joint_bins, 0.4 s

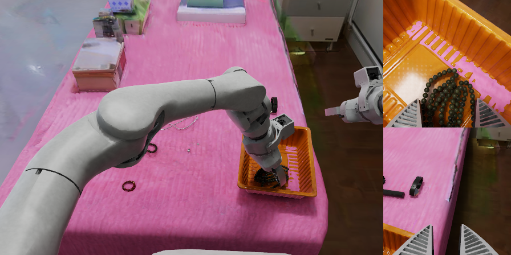R joints 26 -74 -75 -96 97 -45 -16, 712 -358 153, 70 12 -71, 18 -98 1, 35. L joints -42 -4 107 -53 -103 56 1, 575 -175 25, 21 -31 -93, -83 -56 1, 72. Camera -57 21 805, 72 5 -69, 5 -100 -2

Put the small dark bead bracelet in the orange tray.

128 128 128 128 128 128 128 80 128 128 128 128 128 129 129 186
